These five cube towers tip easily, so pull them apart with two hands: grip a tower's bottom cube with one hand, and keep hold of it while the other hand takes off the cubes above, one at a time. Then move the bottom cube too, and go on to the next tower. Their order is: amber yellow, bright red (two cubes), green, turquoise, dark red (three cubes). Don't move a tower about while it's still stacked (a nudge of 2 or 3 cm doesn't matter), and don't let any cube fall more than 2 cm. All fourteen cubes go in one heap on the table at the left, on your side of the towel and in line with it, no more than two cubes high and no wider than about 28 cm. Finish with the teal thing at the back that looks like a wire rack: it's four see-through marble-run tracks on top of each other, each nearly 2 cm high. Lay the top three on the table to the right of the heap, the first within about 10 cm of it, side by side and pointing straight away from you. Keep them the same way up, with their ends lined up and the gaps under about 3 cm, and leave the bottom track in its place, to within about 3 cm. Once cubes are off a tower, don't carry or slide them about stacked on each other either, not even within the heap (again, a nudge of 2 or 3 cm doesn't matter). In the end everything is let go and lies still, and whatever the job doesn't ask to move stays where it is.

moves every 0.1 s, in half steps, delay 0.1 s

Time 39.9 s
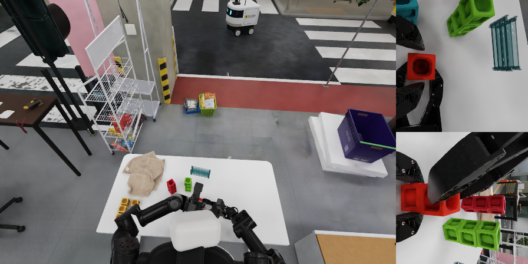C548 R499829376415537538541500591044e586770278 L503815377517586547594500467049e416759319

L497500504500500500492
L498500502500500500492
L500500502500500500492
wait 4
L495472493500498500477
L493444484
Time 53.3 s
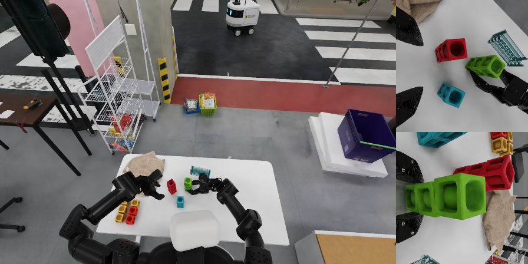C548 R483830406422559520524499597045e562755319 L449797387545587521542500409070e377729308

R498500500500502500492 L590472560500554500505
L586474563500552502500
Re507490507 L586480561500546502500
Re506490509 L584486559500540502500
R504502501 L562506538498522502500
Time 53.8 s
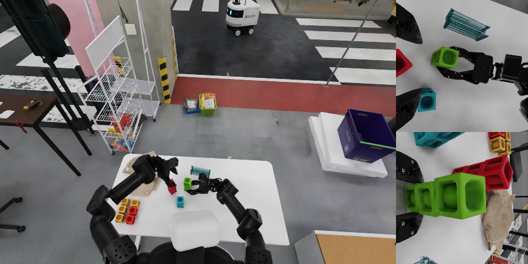C548 R483829406421558520525500597045e563755319 L472790402550586498496500400075e395729329

L541522522500508500500
L517522507
L504510501
L498504502
L498502502
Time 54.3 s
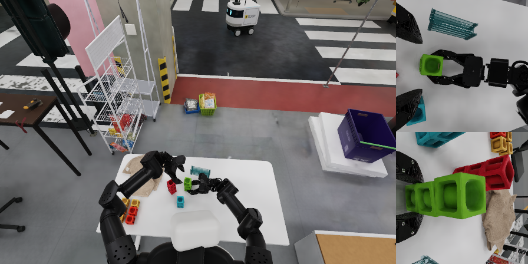C548 R483830406422559520525500597045e563754320 L480792406550586495489500401075e404729335

hold
hold
hold
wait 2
L515528499500506500490
L531556498500512500490
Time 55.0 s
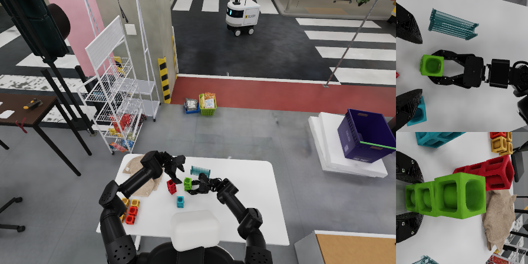C548 R483830406422559520525500597045e563754320 L480793406550586495488501401075e405729336

L534564492498512502484
L528554493498508502488
L515528499498504500470
L505512497498502500474
L500502500500500500480
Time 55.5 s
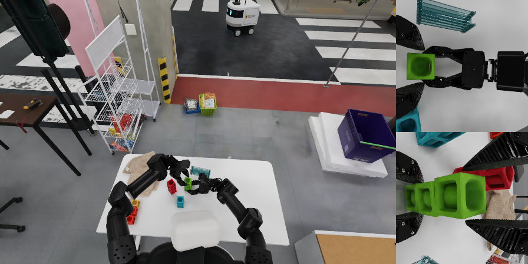C548 R483830406422559520525500597045e563754320 L486804406549587490481500402049e412733337

L500500498500500500491
L500500498500500500492
L500502498500500500492
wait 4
L491472502500490500490
L483444503500482500490
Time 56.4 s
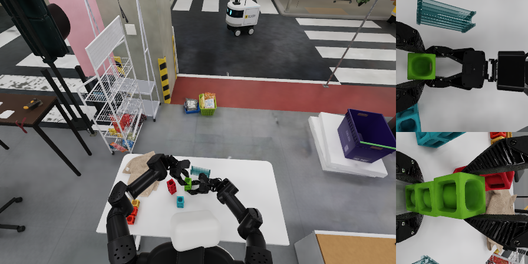C548 R483830406422559520525500597045e563754320 L486803406549587491482500402044e411733337

L469414502502464498490
L457404500502450498490
L438418482502446498490
L428438470502444498490
L418466460502444498490
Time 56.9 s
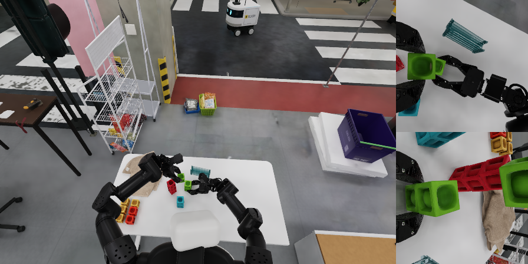C548 R483830406422559520525500597045e563754320 L474787404548587510523499403043e398730331

L417480455502444498490
L416498451500444498490
L419502454503444496490
L405510455502438498490
L388520448502428500490e440516409
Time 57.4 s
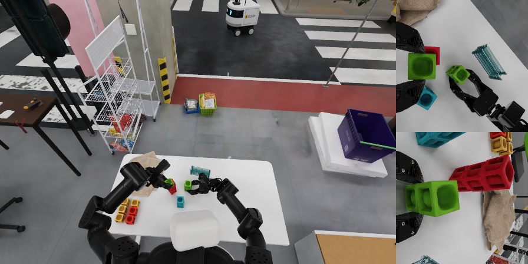C548 R483830406422559520525500597045e563754320 L456786394540587531562500421043e387736317

L373532439500418500490e425502382
L362542433498408500490e415486361
L351556426495402503490e417476351
L354568421493404505490e432472358
L374592425491430504490e456482378
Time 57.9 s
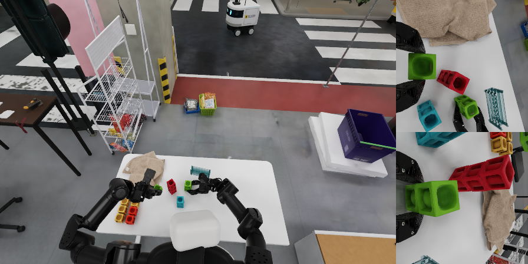C548 R483830406422559520525500597045e563754320 L435793385519585550594499466043e375737297

L402604440494458501490
L434614471498480500490
L459620492498494500490
L482598501
L493570505
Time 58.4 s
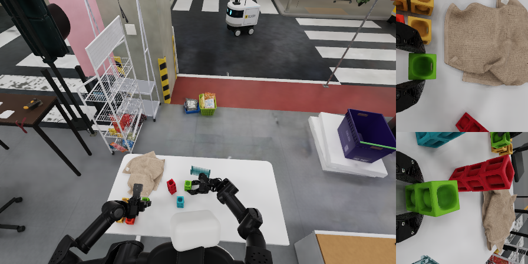C548 R483830406422559520525500597045e563754320 L415819376504586550600501492043e372739278

L502532509500498498514
L501510504500498498509
L501498504502500500507
L499498504
hold
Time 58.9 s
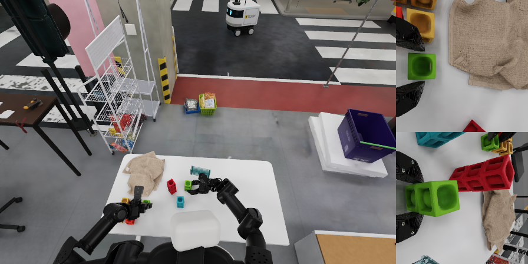C548 R483830406422559520525500597045e563754320 L415826377504587550600500492051e374743279

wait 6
L503472496500500500506
L508442491500500500506
L533418510502512500509
L558412526502526500507
L568422540502542500507
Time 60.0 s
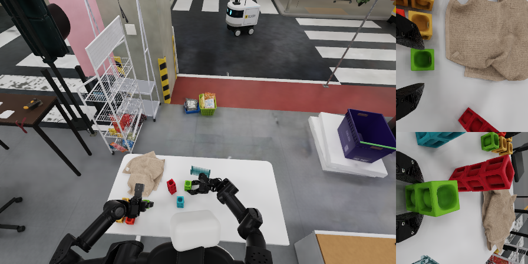C548 R483830406422559520525500597045e563754320 L420815376507587549599500487058e372739281

L565438541502554500500
L561448542502556500505
L563448543502556500500
L569454544502556500500
L571460544502556500500
